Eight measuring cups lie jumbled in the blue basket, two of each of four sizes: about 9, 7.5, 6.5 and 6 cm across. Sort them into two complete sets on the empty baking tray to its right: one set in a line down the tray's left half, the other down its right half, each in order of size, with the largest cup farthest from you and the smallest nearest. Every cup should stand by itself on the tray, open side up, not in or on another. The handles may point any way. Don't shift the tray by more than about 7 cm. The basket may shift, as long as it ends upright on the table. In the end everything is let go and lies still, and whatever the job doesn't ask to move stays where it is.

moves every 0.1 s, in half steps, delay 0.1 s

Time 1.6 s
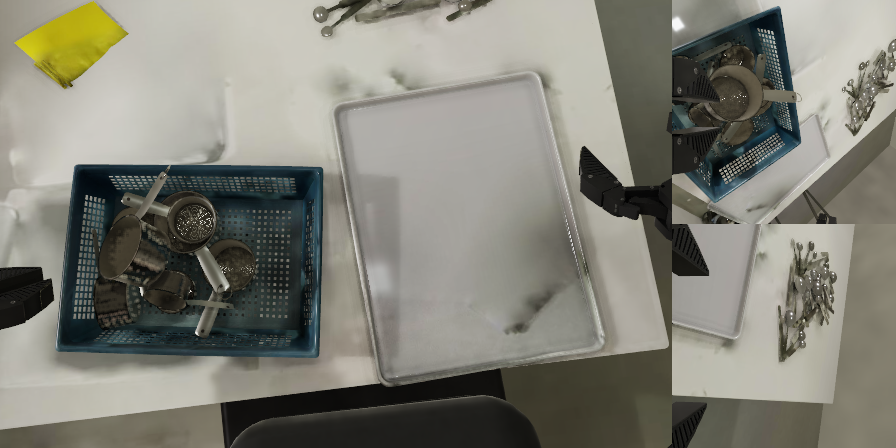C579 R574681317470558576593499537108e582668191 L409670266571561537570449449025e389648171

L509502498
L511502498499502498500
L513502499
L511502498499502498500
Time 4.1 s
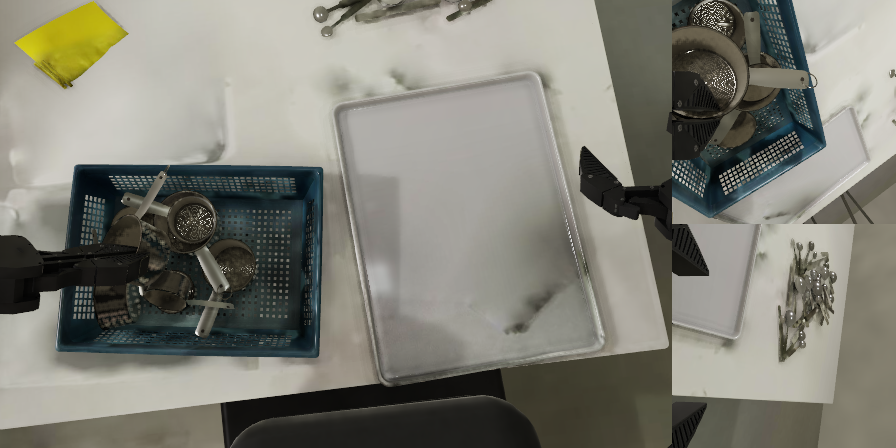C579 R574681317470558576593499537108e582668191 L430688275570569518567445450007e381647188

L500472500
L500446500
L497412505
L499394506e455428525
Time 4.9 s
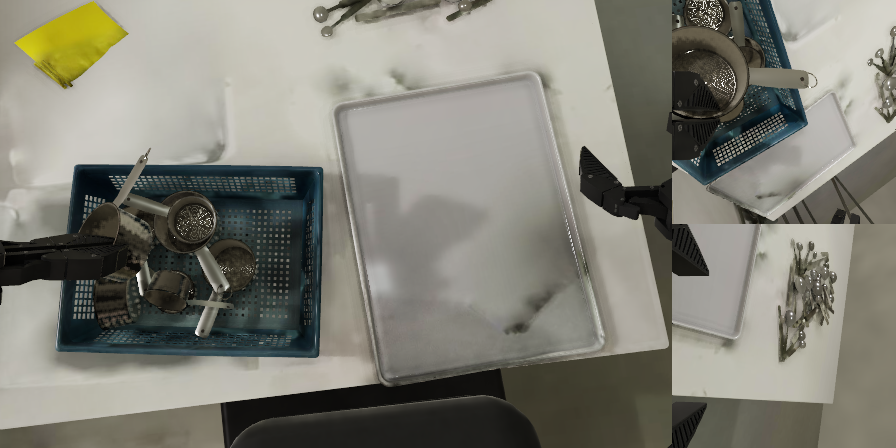C579 R574681317470558576593499537108e582668191 L430670275570569518567445450007e375638193

hold
hold
L528492513503504505493
L554486525506506512493
L561484530507506512493e476450550
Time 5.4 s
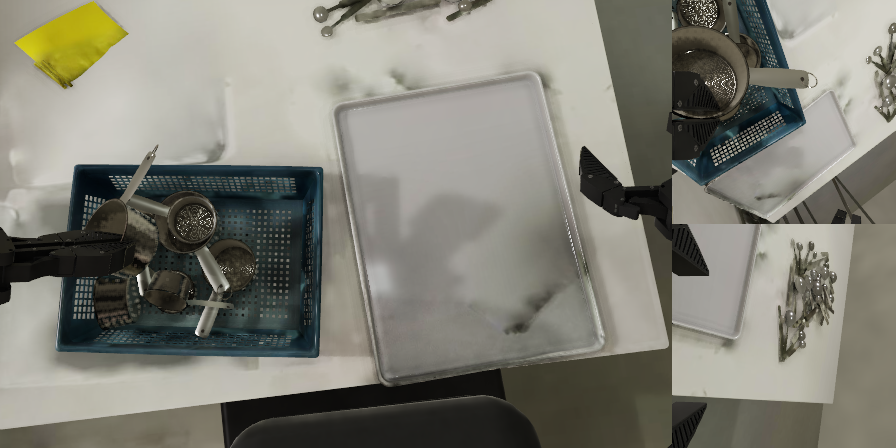C579 R574681317470558576593499537108e582668191 L434669277568571518568448448007e374636195

L536490523504504507493e476444525
L537500519502504509493
L556500525506506512493
L564502525505508513493e488438559
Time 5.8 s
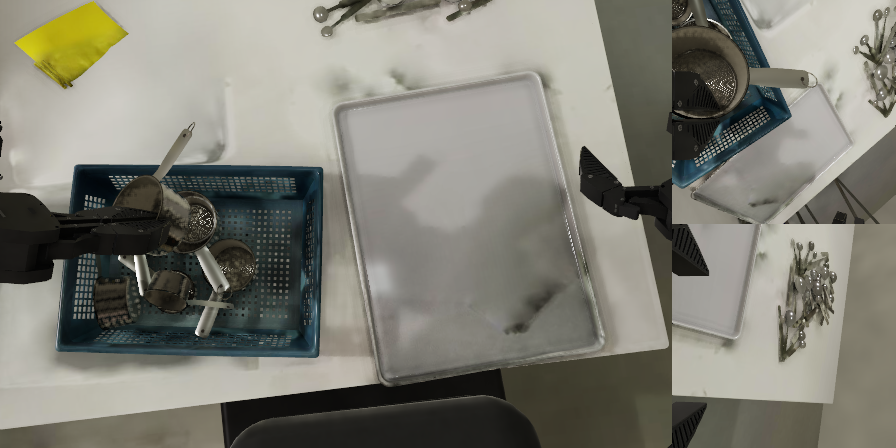C579 R574681317470558576593499537108e582668191 L444666283564574519569455444007e370626203

L540506511502506511493e501490548
L549506518504508509493e515538567
L559508528507508512493
L571508529506510510493
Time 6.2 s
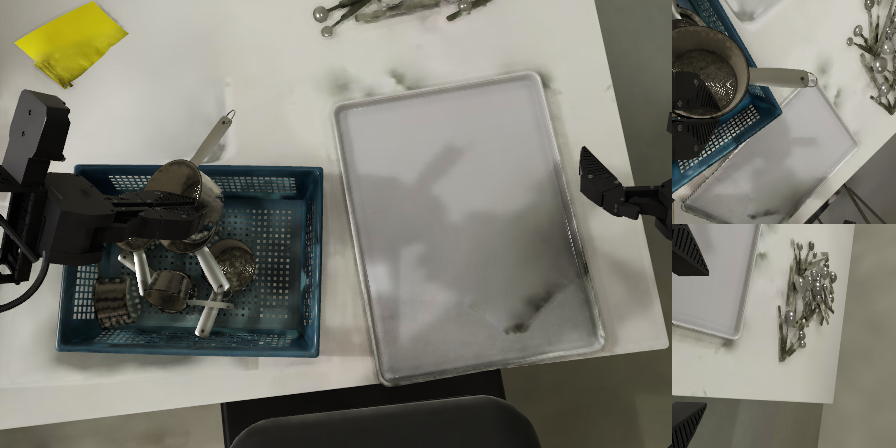C579 R574681317470558576593499537108e582668191 L454668287558579519571463440007e370623214

L546504521505506505493
L545508521504506507493e517502549
L553514527506506512493e526502566
L568516526506508512493
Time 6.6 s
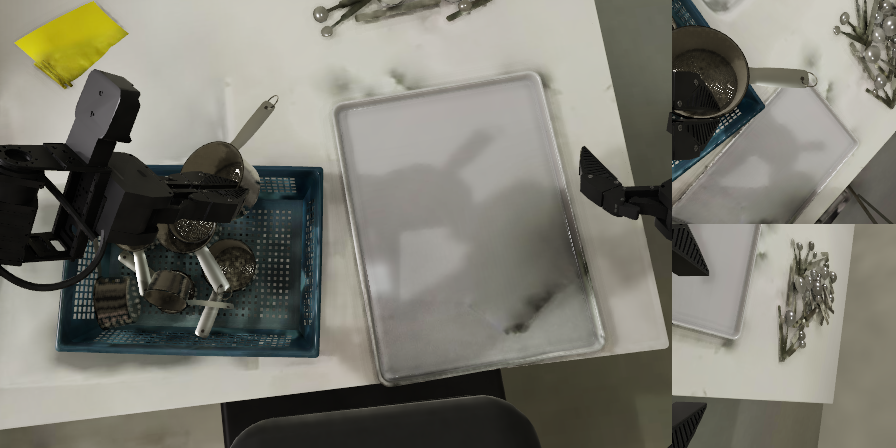C579 R574681317470558576593499537108e582668191 L465670292554582520570470436007e376629228

L545510519504506507493
L545510517504506507493
L553514527506506512493e535494561
L568516524506508512493e545490570
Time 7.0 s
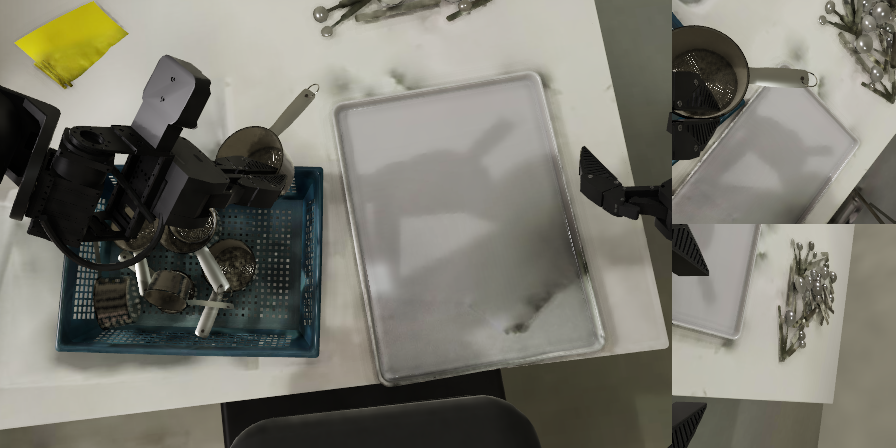C579 R574681317470558576593499537108e582668191 L475673297549585521570477432007e382631240

L541510518504506509493
L543510516504506507493
L553514527506506512493
L568518526506508512493
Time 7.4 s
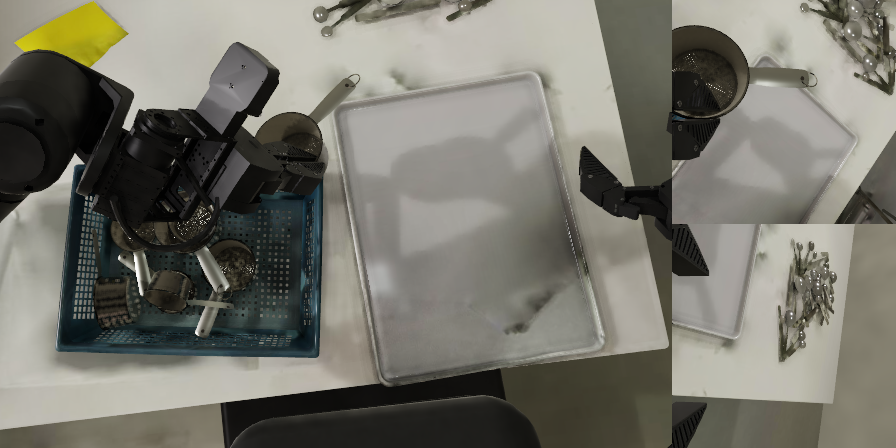C579 R574681317470558576593499537108e582668191 L486676302543587523568485429007e390630251

L543512518504506509493
L543512518504504509493e536478539
L553514527506506512493e550474549
L564516527507508514493
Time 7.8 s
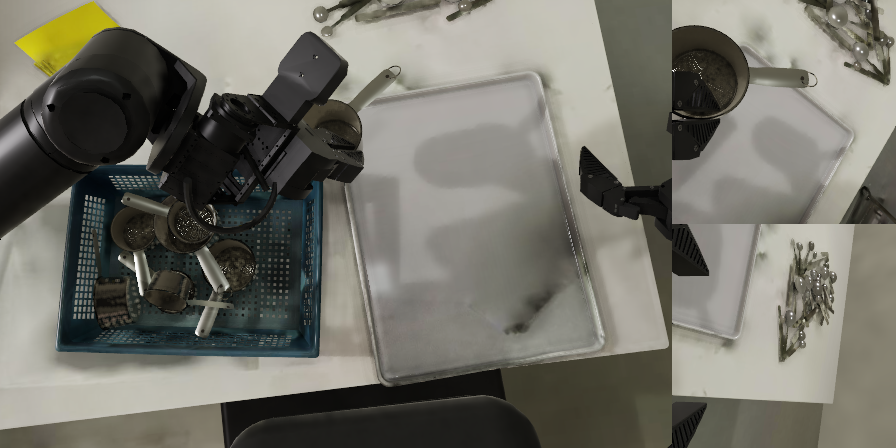C579 R574681317470558576593499537108e582668191 L497679306538589524566492426007e400629260

L540512522504504509493
L539518519504506507493
L547526527506506510493
L561528520506508512493e570482535
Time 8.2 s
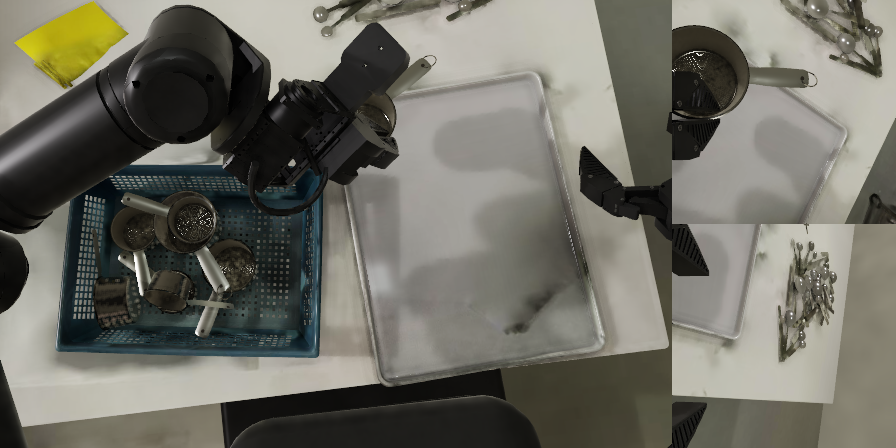C579 R574681317470558576593499537108e582668191 L505682311534590527564499423007e410627267

L543544518504504509493e552490522
L525556514503502507493
L515558506501502506493
L511548498
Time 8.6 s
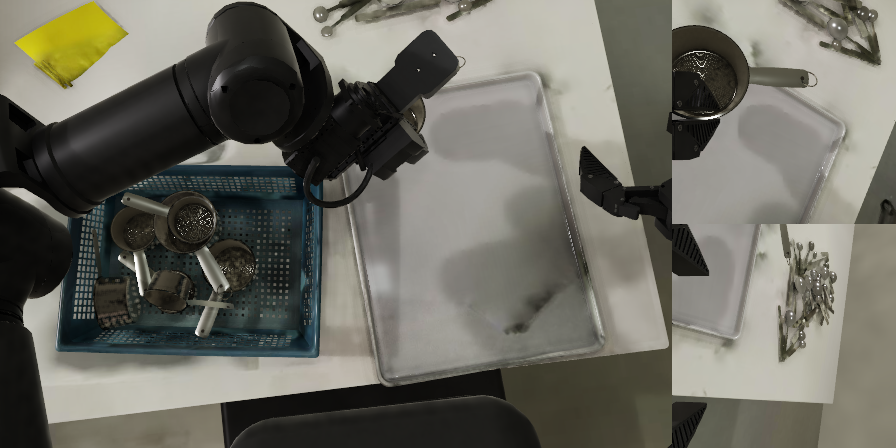C579 R574681317470558576593499537108e582668191 L514691315529591528561505421007e421627272

L503540497
L499534496
L499528496
L500522498
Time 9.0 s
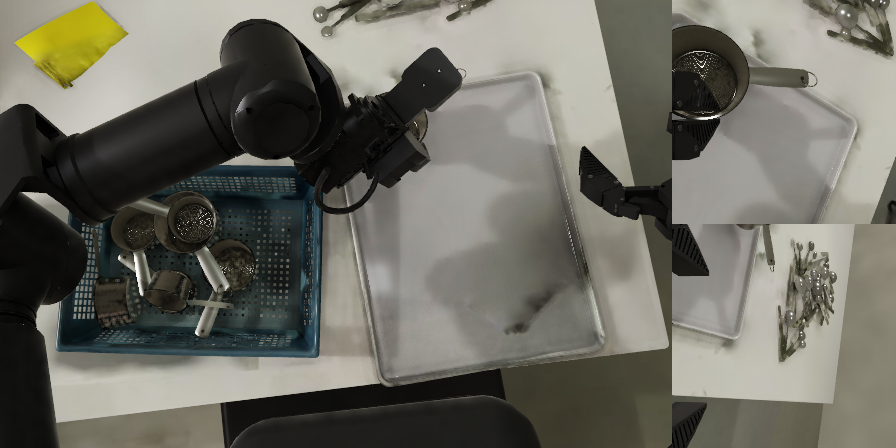C579 R574681317470558576593499537108e582668191 L515699315528592528561506421007e423630271

L500520498
L500514498
L500512498
L500510500
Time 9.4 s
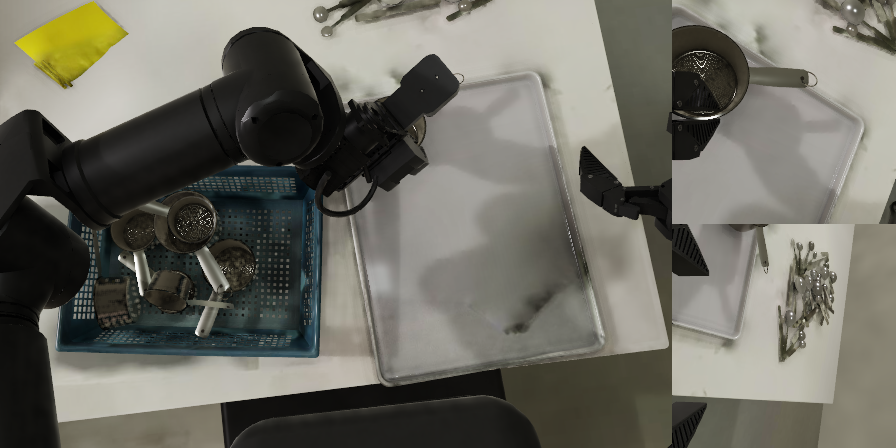C579 R574681317470558576593499537108e582668191 L515702315528592528561506421007e423632270

L500512498
L500512498
L500512498
L500506498500500500515
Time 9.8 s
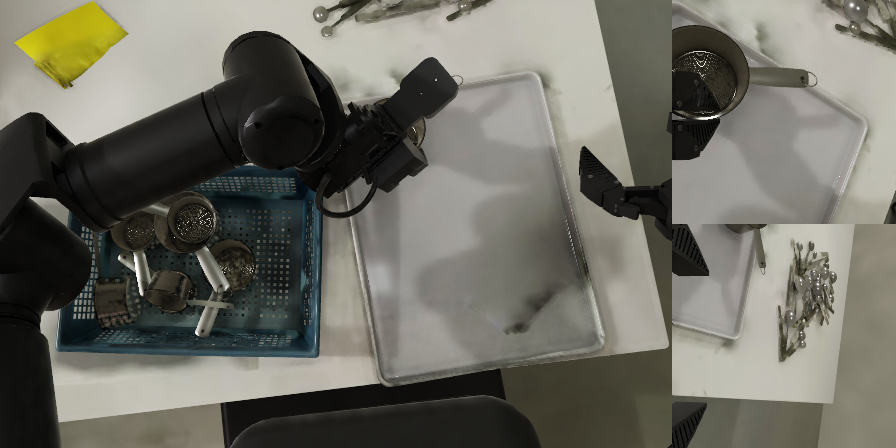C579 R574681317470558576593499537108e582668191 L515704315528592528561506421007e423633270

L500502498500500500515
L500500498500500500512
L500502498500500500505
hold
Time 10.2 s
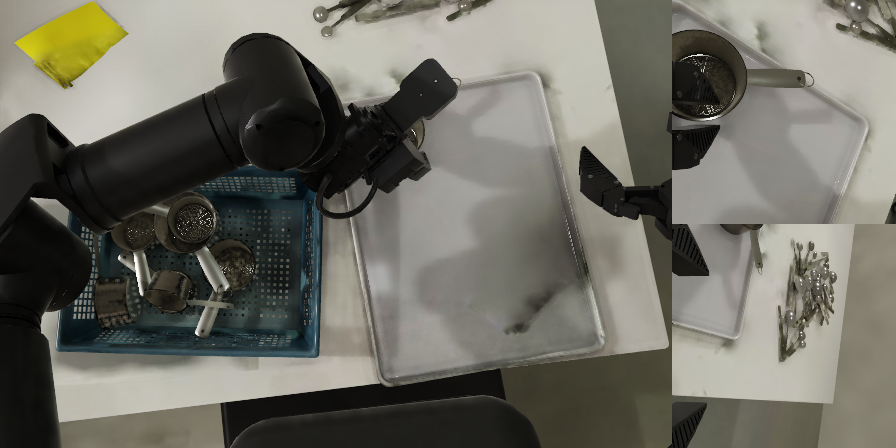C579 R574681317470558576593499537108e582668191 L515704315528592528561506421020e423633270

Le497490503
Le497490503
hold
hold
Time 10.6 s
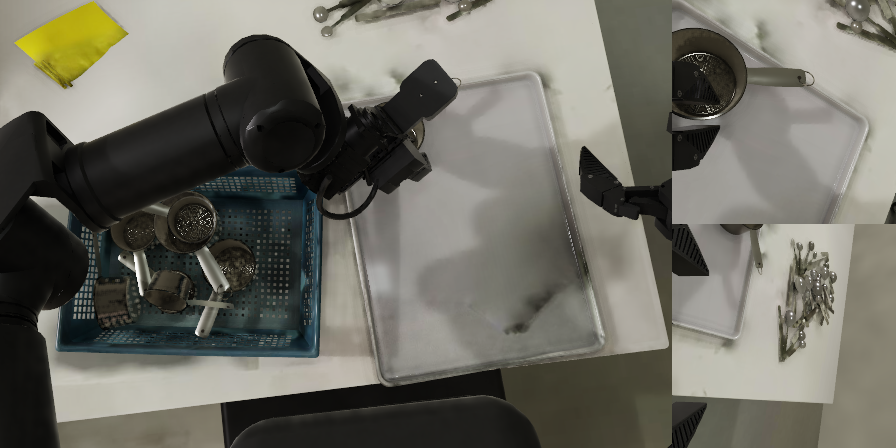C579 R574681317470558576593499537108e582668191 L516705315528592528561505421020e423632270

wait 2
L490470490
L480442481
L464442479502492500500
L449462472500486500500
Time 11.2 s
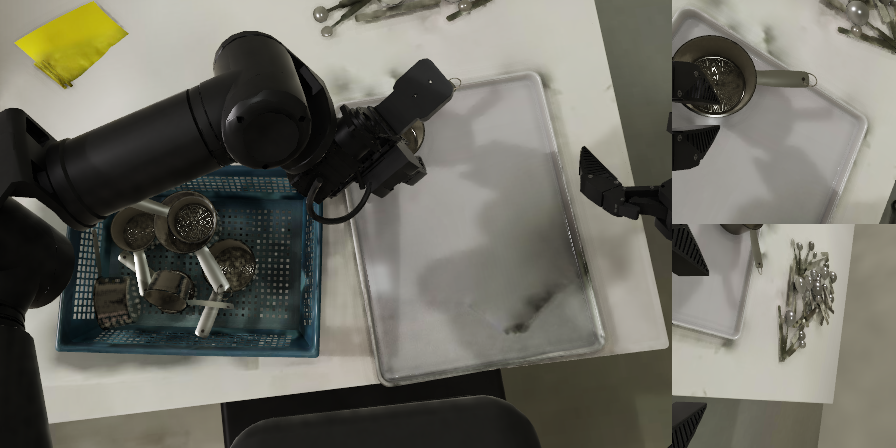C579 R574681317470558576593499537108e582668191 L512698312527592528562505422020e419630270

L446476465498486500500
L445482465498484500507
L443488464498482501507
L439494461498482501505
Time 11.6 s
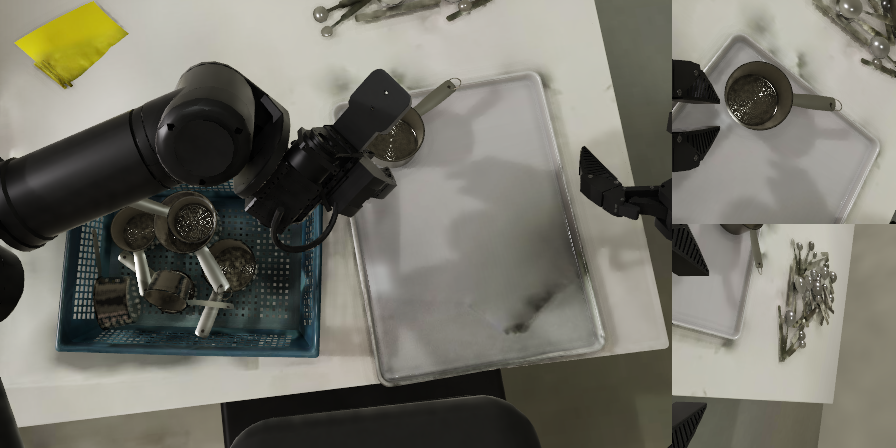C579 R574681317470558576593499537108e582668191 L500693306523592530571505430024e408630265

L465496475500490500500e469514474
L465496475498490500506e469514472
L452492466498484500506
L439494463498480501500
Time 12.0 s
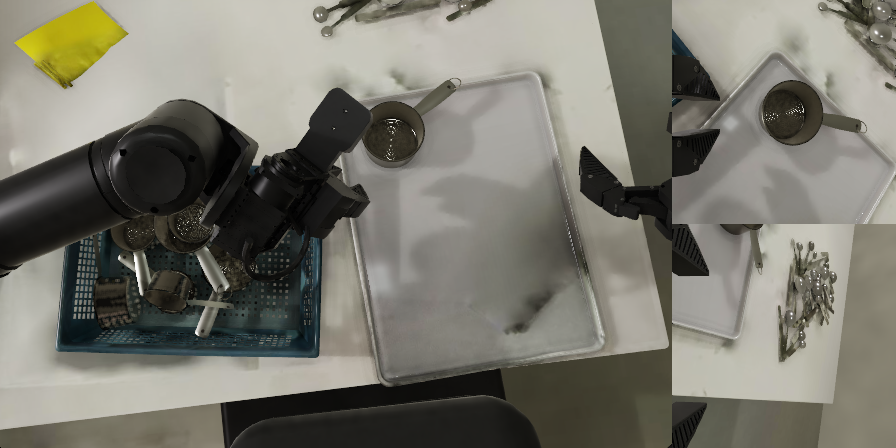C579 R574681317470558576593499537108e582668191 L490692300520593531578505438029e399631258

L467496474498490501500
L464496477498490500506
L449492470498484500505
L437492463498480501500e448476451
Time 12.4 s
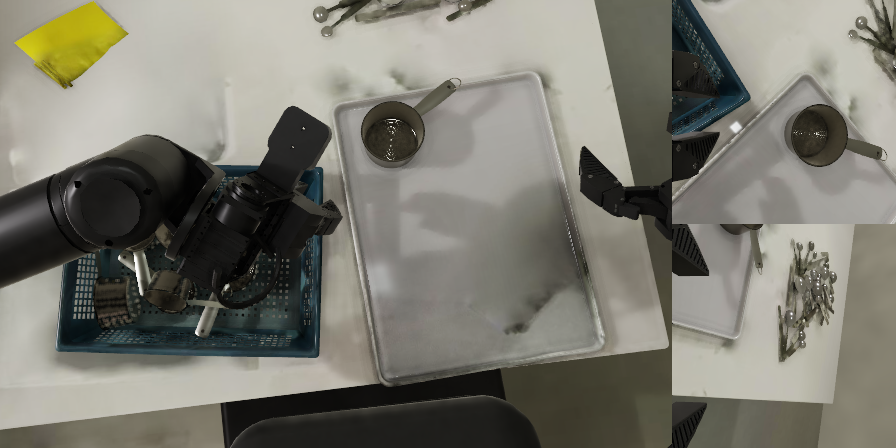C579 R574681317470558576593499537108e582668191 L481691294516594532584504446035e391631251

L467494474500488502500e467476472
L462496477500490502506
L448494467498484501506
L437492463498480501500
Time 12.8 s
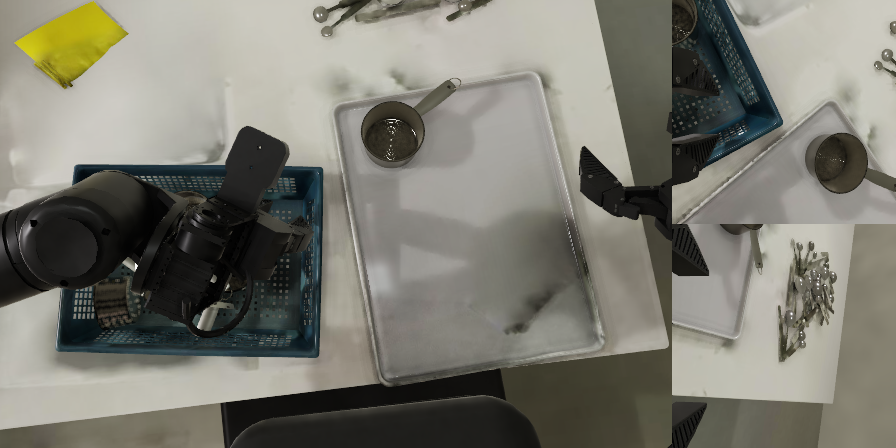C579 R574681317470558576593499537108e582668191 L471689288511594532590504456039e383627243

L467496476498490500500
L464496477500490500505
L448492467498484501505
L437492461498480501500
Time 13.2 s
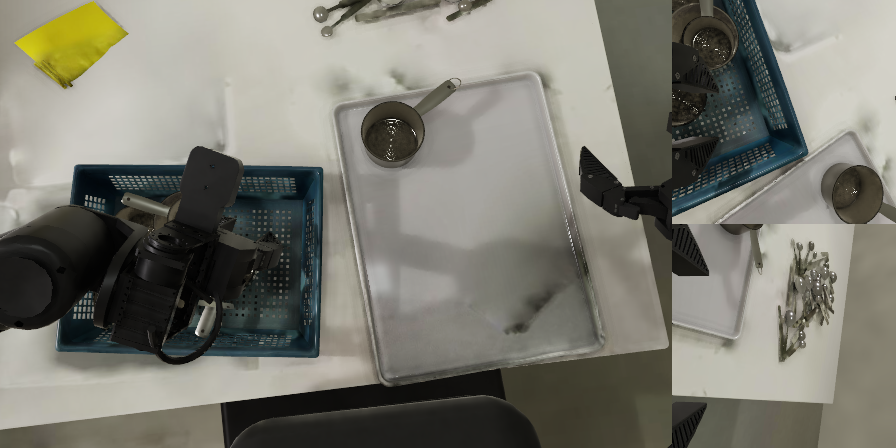C579 R574681317470558576593499537108e582668191 L461688282507595532594504466044e376624233

L464494477500488500500
L465496475498488501506
L449494470498484501505
L436492465498482501500
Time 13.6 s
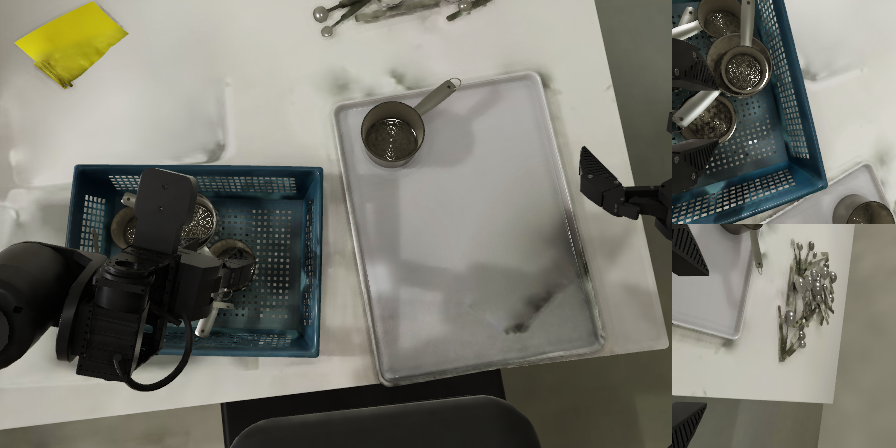C579 R574681317470558576593499537108e582668191 L451687276503595531597505477049e371619221

L462494477500488502500
L464494477500488502500
L450494468498484500500
L436492465498480501500
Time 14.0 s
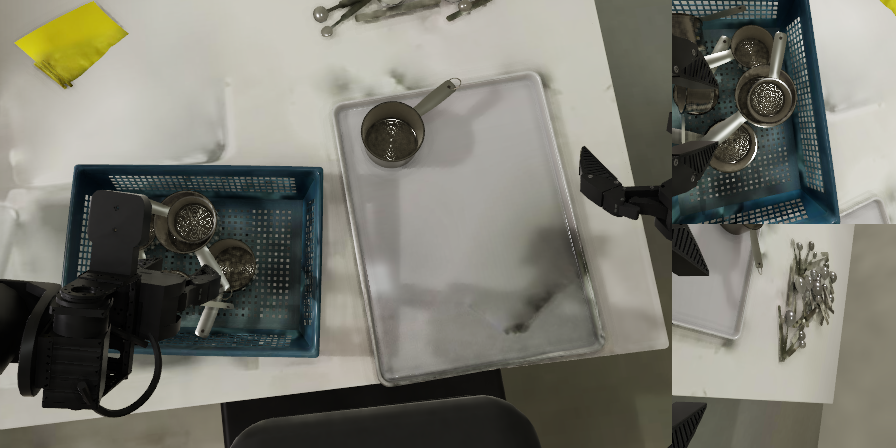C579 R574681317470558576593499537108e582668191 L441686271499595530599505487051e368612209

L462496477500488502500
L464496477500488502500
L452494468498484501500
L446494467498484501500
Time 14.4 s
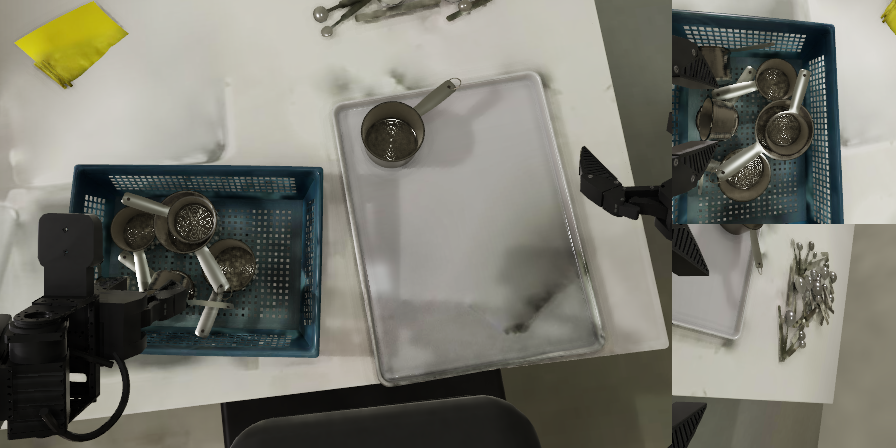C579 R574681317470558576593499537108e582668191 L432684265495596529600506499051e368605196

L460494476498488501500
L468506487498492501500
L475514492500494500500
L476516490498492500500
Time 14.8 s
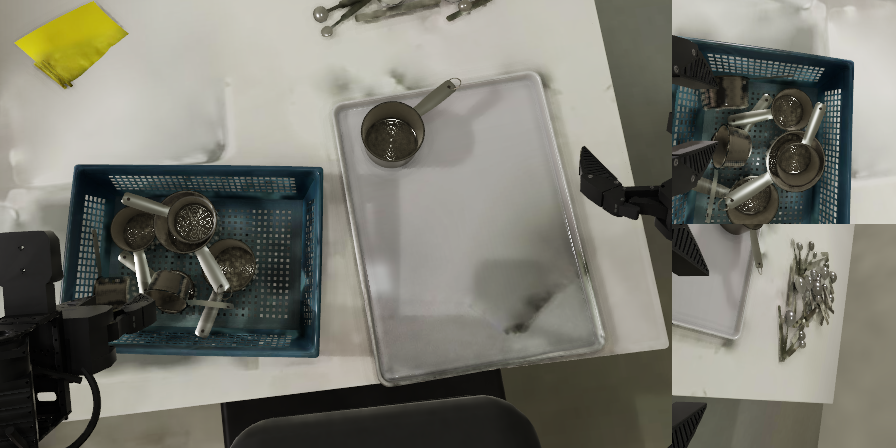C579 R574681317470558576593499537108e582668191 L424684261492596527600506506051e369599185

L482514490498494501500
L485512494
L489510493498496500500
L489510495
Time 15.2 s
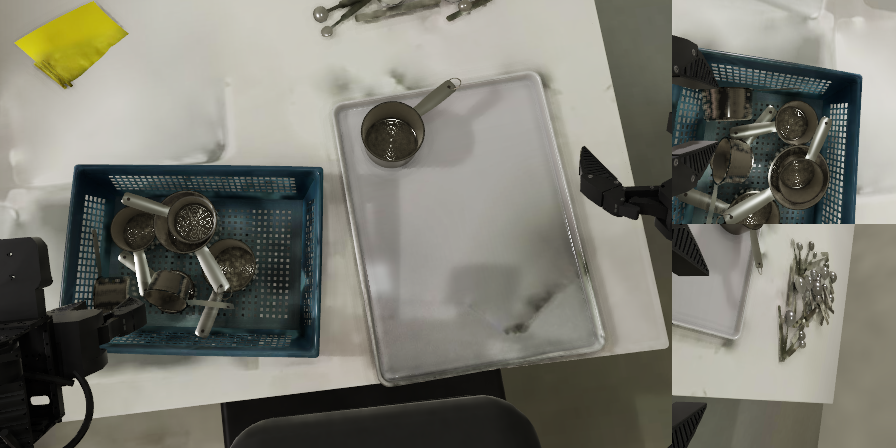C579 R574681317470558576593499537108e582668191 L420687260491596526599507510051e370597182

L489508495
L489508495500496500500
L489508495
L495506495
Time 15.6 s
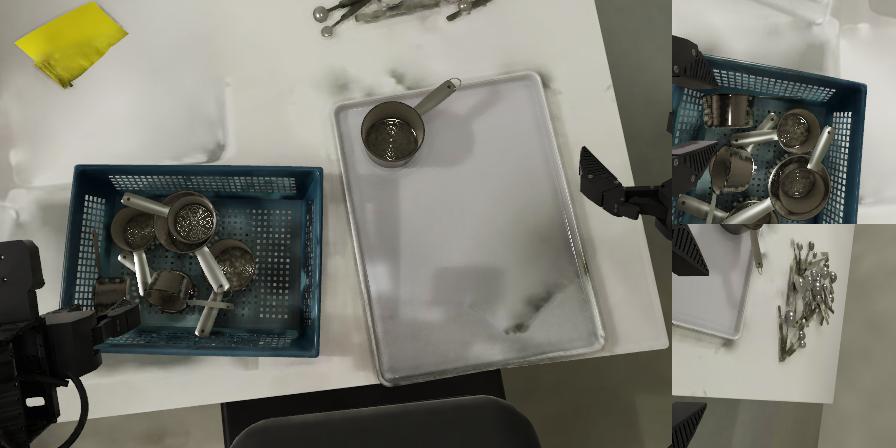C579 R574681317470558576593499537108e582668191 L418688259490596526599507512051e371597181

L497504497
hold
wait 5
L497530505
L493558511504500501500
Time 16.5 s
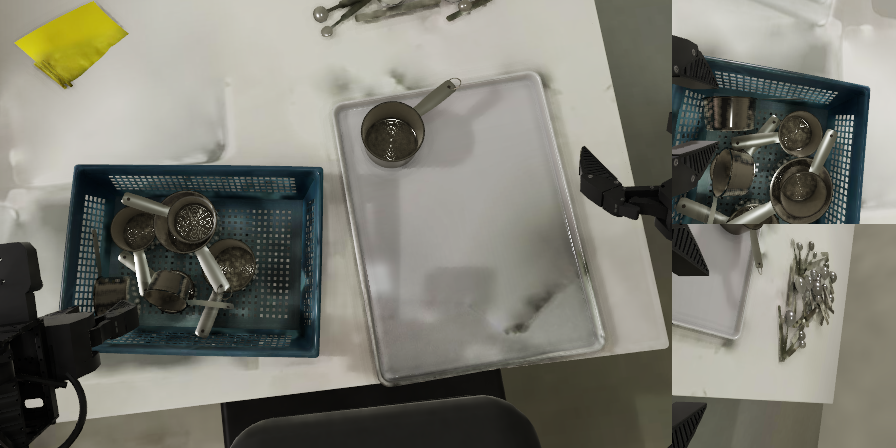C579 R574681317470558576593499537108e582668191 L417690259490596526599507513051e371597181

L497562505
L500556502
L498542508
L499530506
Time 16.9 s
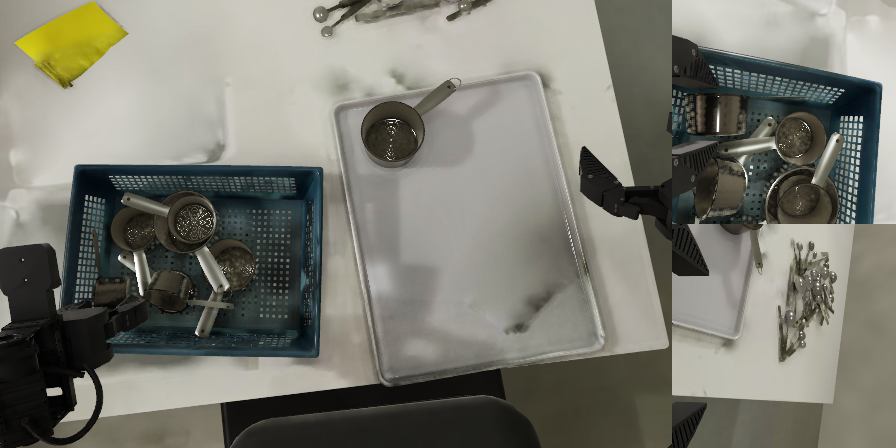C579 R574681317470558576593499537108e582668191 L416701262490595528599507513051e369600186

L499514504500500500460
L500504500500500500460
L500500500500500500460
L500502500500500500460
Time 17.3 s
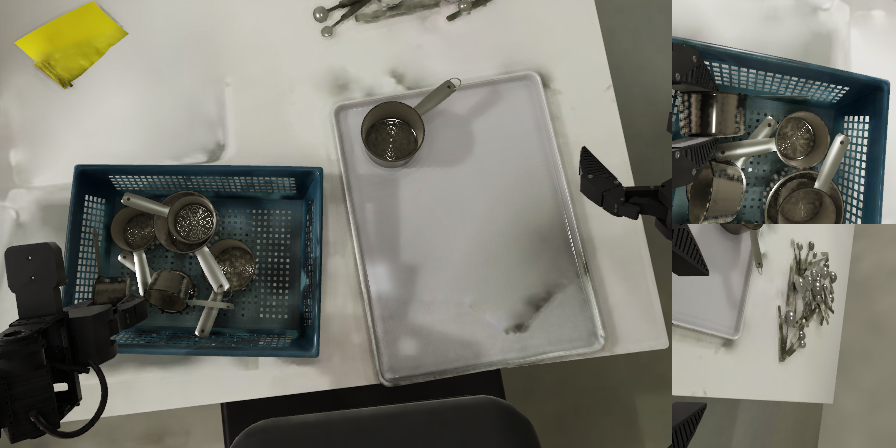C579 R574681317470558576593499537108e582668191 L416703262490596528599507513042e369602188

L500500500500500500460
L500500500500500500460
L500478500
L500454500
L498418508
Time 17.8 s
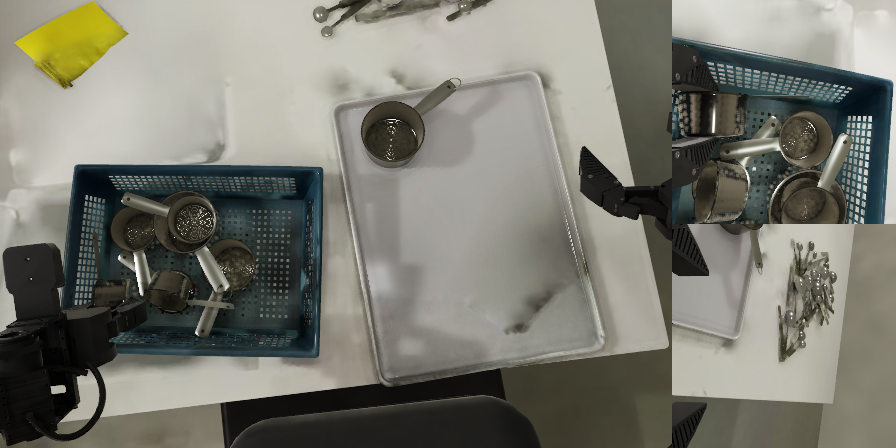C579 R574681317470558576593499537108e582668191 L416701261490596526599507513042e369601186

L500396510
L499386514e513460468
L496386516506502501490e515460473
L493434511
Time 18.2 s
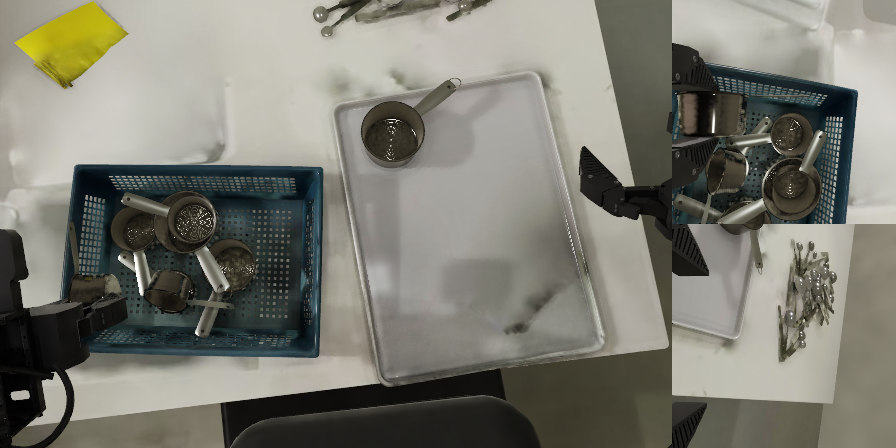C579 R574681317470558576593499537108e582668191 L417682261491596526599506513042e371595180

L493476513505500503490
L497496503
L500496502
hold
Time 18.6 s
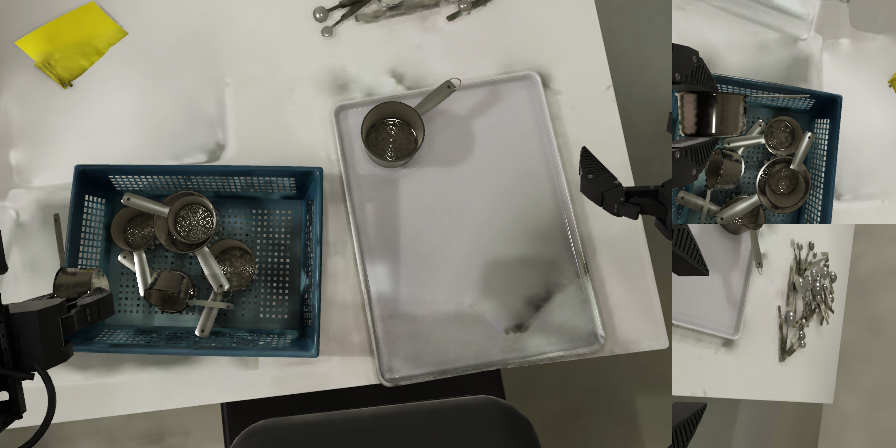C579 R574681317470558576593499537108e584668193 L416676262490596527599507512042e372593179

hold
L500498502
L500498502
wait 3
R478500497488490499492 L528498511503514503490
R456500494473482500492 L555498519509528506490
R447486500474476498486 L572500519509536506490
R450486503482472500489 L572500517508536508490
R470488505486486499493 L542500512505522503490
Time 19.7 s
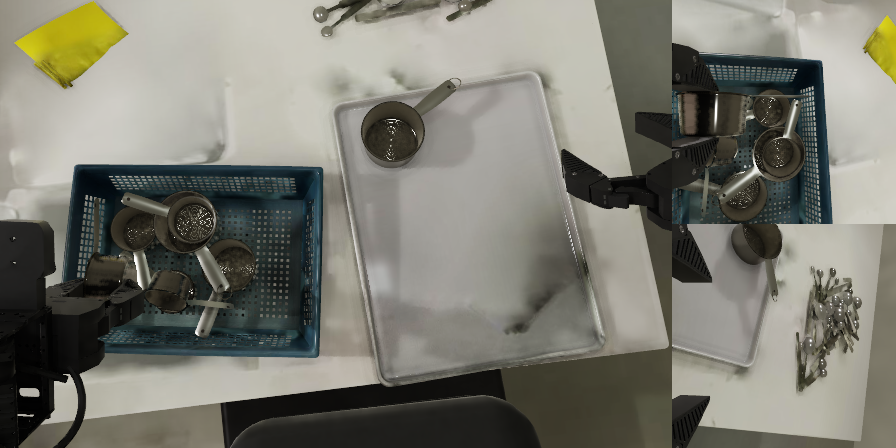C579 R565681315461569561587507549098e595667207 L426676266491593535599511494042e369598187

R473496500479492495490e628404579 L543500510505522503490
R468492497469488493492e643372609 L553500518508528508490
R453484489460480495486e638354643 L574500519509536506490
R444474485454474496489e632328660 L572500519509536506490
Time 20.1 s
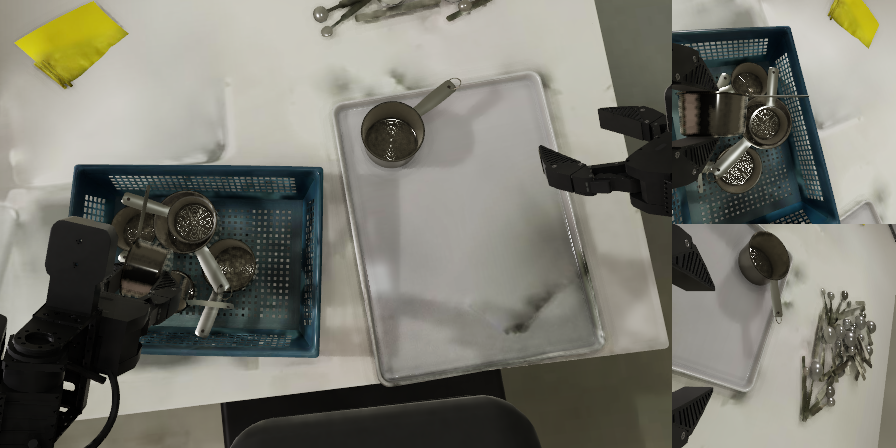C579 R559683316456574551582511555086e607658217 L437676269495591541596516476042e367605200

R440470482448470496485e617300669 L569500520509534506490
R448470484444472493489e590290669 L569500522509534506490
R465478490447476490486e541324659 L569500520509534506490
R478488499454482487490e488390641 L569500522509534506490
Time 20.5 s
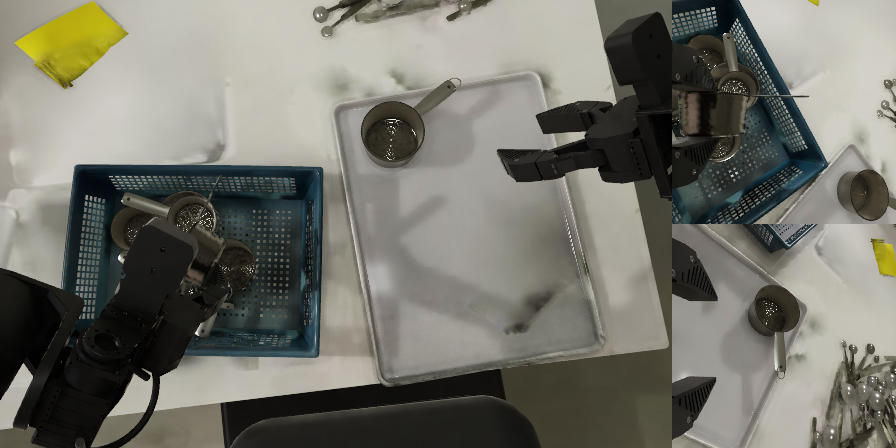C579 R544681312448583521570527567070e620637240 L451675273502588548586524454042e370616218

R469488503461480491486e454438629 L569500522508534508490
R454486502464476496489e444436618 L569498522508534508490
R446484504467476499485 L571500521509534506490
R454490506472478496490 L569500522511534507490
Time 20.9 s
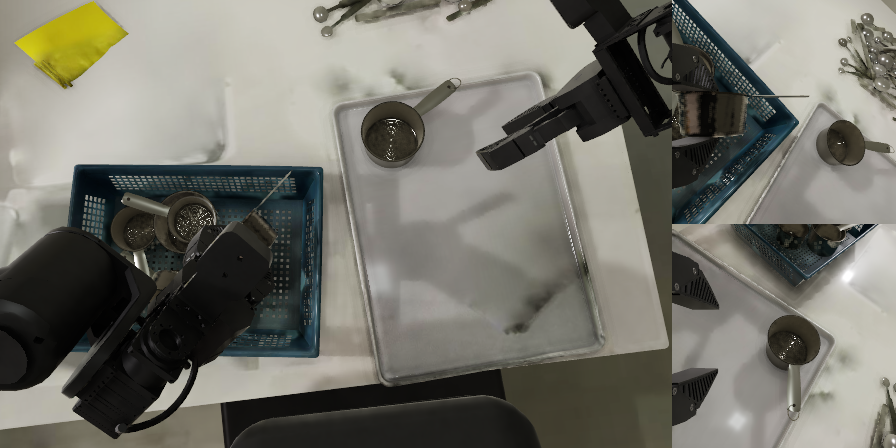C579 R536680310450586489561544566055e614622263 L465675278510585552570532436042e378624236

R454492502472478496486 L567500522510534509490e545486574
R455492500472478496490 L567498522508534508490e545472572
R455494500472478496486 L564498523510534509490
R455496500474476496490 L566498524510534509490
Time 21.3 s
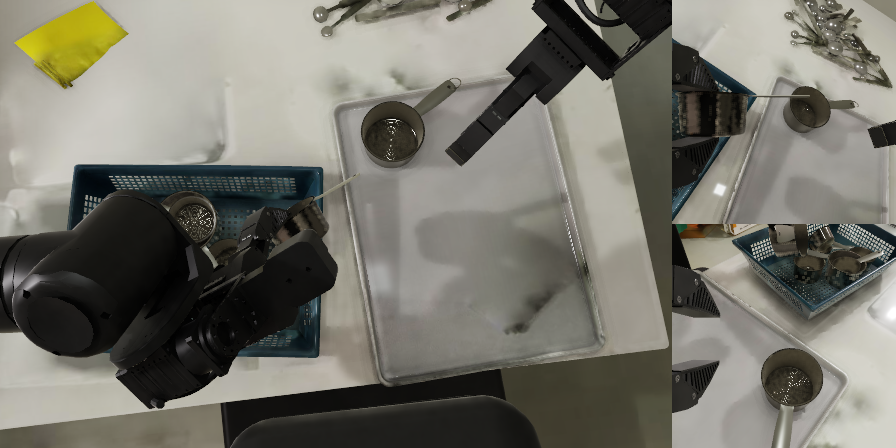C579 R526678309454581462550558564040e600609280 L479675282519582555551540423042e388623251

R453496497472476496493 L567500522508534508490e553478555
R454498496474478496500e394454543 L564498523509532506490e548474548
R475504500485488494500e431462525 L536496514507520506490
R487504505489490493500 L531498509505516505490
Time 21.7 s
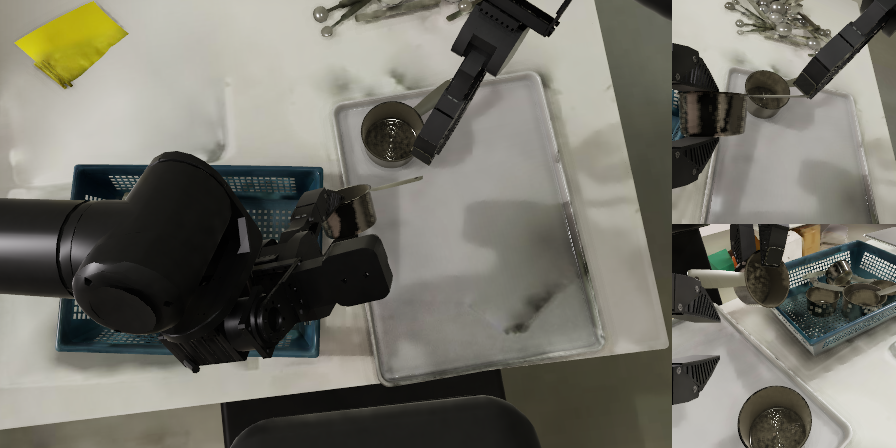C579 R516677307462571441541570558032e580602289 L492675286528579555530547417042e398620261

R481498502486490497500 L537500510505518505490
R476500497486488499500 L539498511505518503490e524478522
R484502500488490497500 L528498511506514501490e513470515
R485504501490492498500e441492505 L511498505503508503490
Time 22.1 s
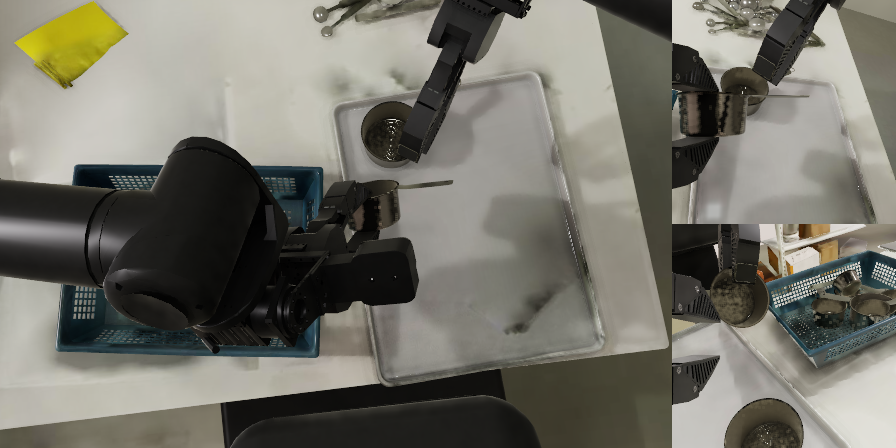C579 R512676307468565431537576554032e568600292 L499675289532578554519550416042e403618265

R484502500490492498500e444494503
R491502502493494496500
R490502500494494499500 Le496472501
R490502500494494499500 Le496466501
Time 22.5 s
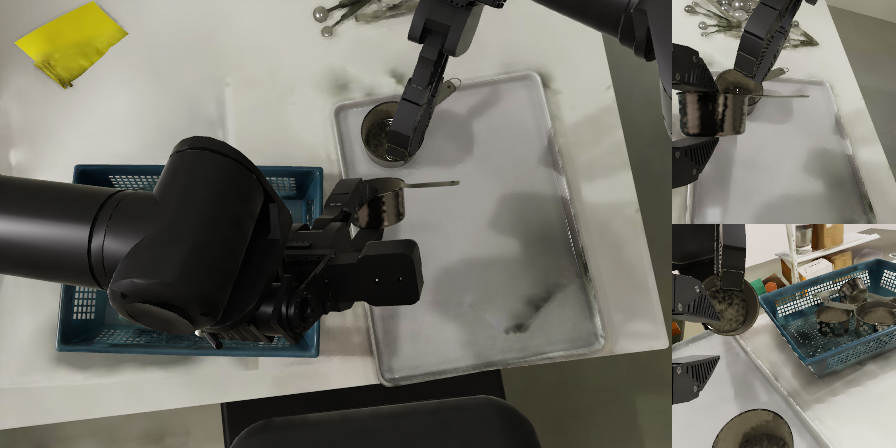C579 R509676307472560425535579550032e558600293 L500674289533578553516551416042e403615266

R490502500494496499500 L497500503
R492504498494496499500
R494504499494496499500
R500502502 Le498486500
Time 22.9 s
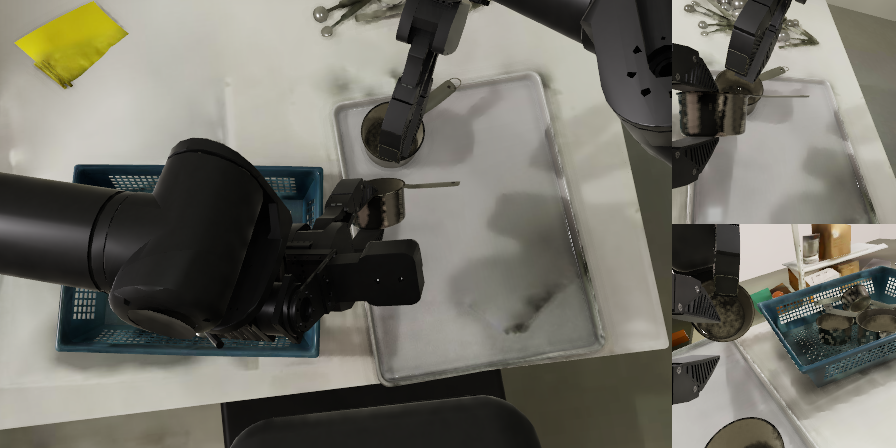C579 R506676306474556421533582547032e552601292 L500675289533578553516551416042e403612267

R508502508 Le498486500
R505500505
hold
hold
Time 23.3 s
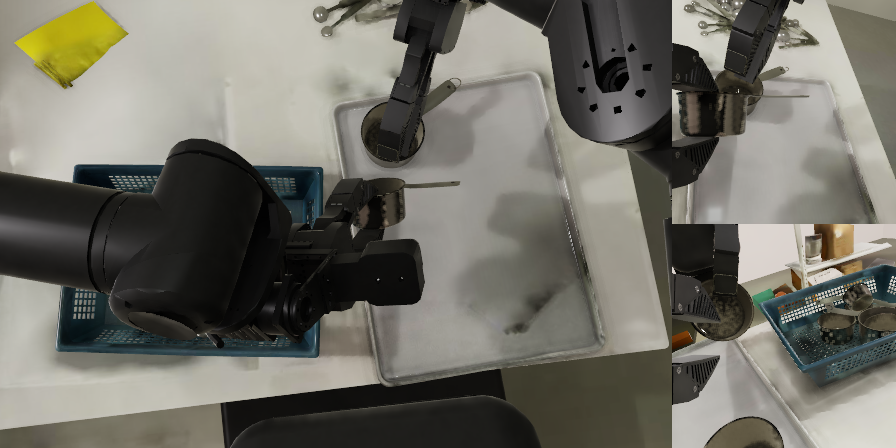C579 R507677306475556421534581547032e548599292 L500675289533578553516551416042e403610267

hold
hold
hold
R493510486504500501500
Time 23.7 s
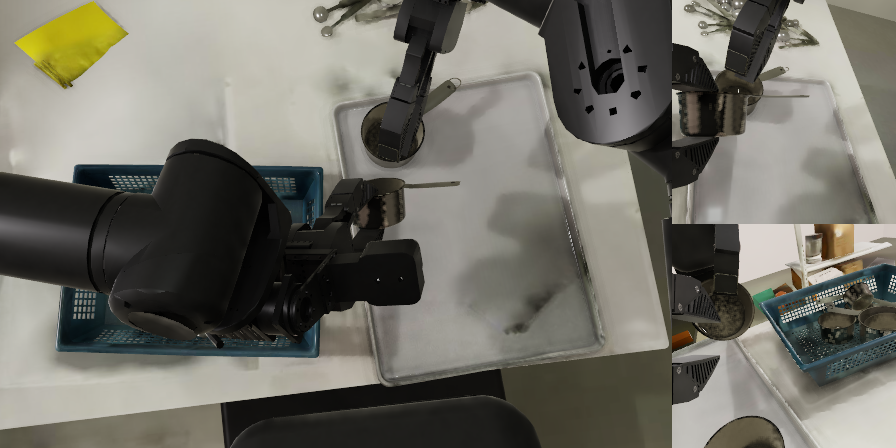C579 R507677306475556421534581547032e548598292 L500675289533578553516551416042e403610267

R490518473508500502500
R491514469505500503500
R491508477503500503500
R492508482503500503500
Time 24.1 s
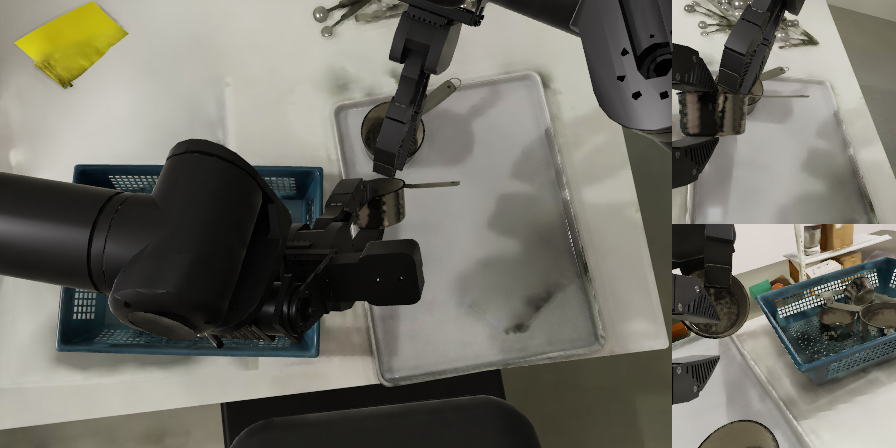C579 R505680302475560424533579551032e552596292 L500675289533578553516551416042e403610267

R495506487e520506503
R498504489e516512502
R494506488
R494508488
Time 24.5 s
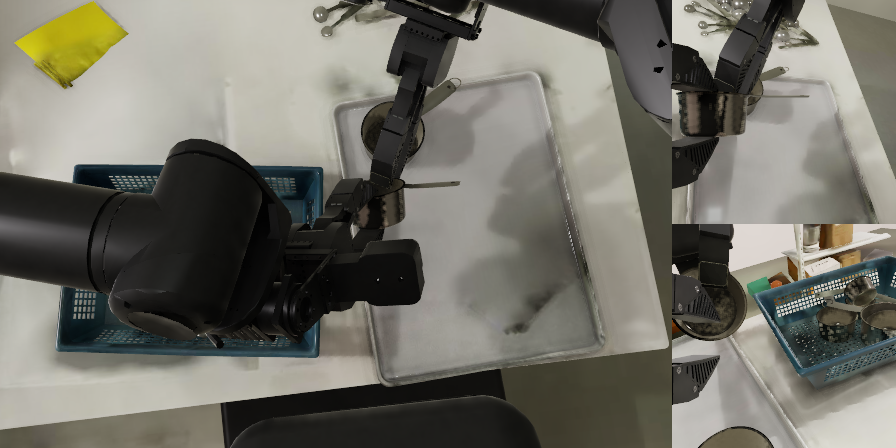C579 R504682300474561425532579552032e555597292 L500675289533578553516551416042e403610267

R496508489
R497508487
R498506491
R499502496500500500468
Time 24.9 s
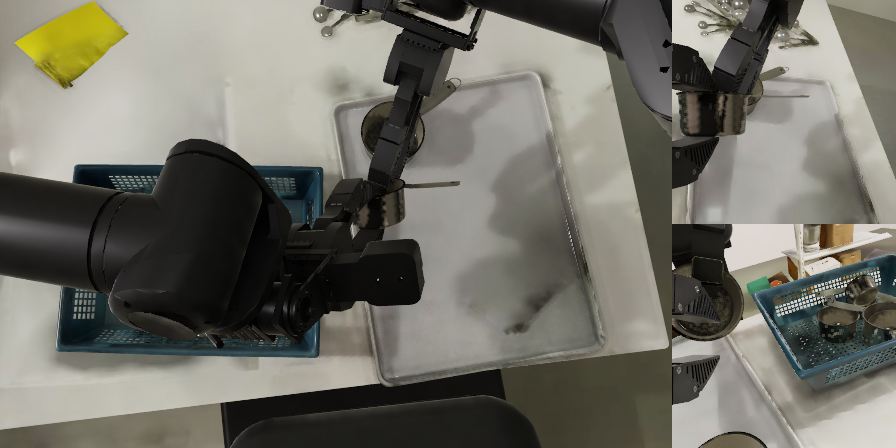C579 R503683298474561425532579552032e556597293 L500675289533578553516551416042e403610267

R500502498500500500468
R500500498500500500478e504510501
R502502500500500498495
R502502500500500500495
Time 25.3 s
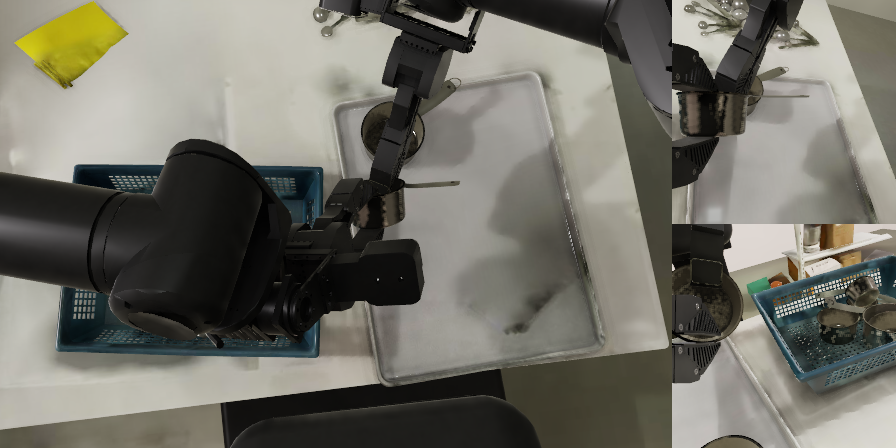C579 R503683297474560425532579552006e557598293 L500675289533578554516551416042e403610267

R502502500500500500495
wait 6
L500498500500500500520
L500500500500500500520
L500500500500500500518
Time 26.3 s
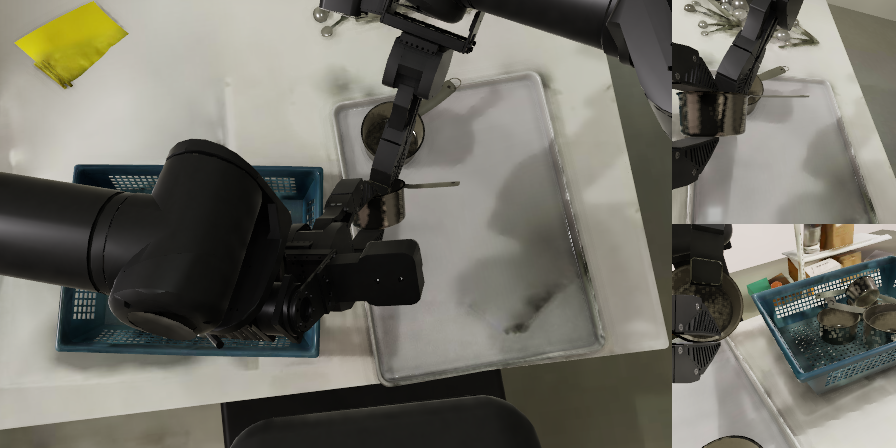C579 R503683297474560425532579552006e557598293 L500675289533578553516551416048e403610267

L500500500500500500508
hold
hold
hold
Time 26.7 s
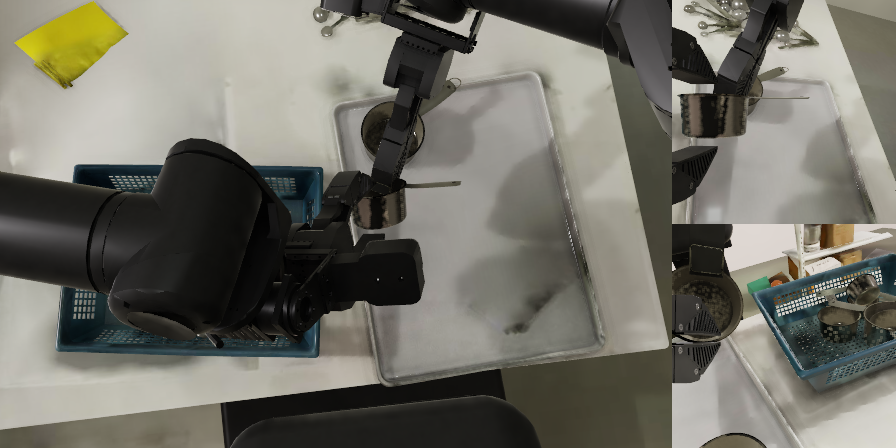C579 R503683297474561425532579552006e557599293 L500674289533578554516551416060e403609266

hold
R513518513504500501495 L488478483
R527536527508500502495 L477456466
R528532523506500501495 L484460480
R534516514516500504495 L470478481499488498500
R545506510525498506495 L447488471493478496500
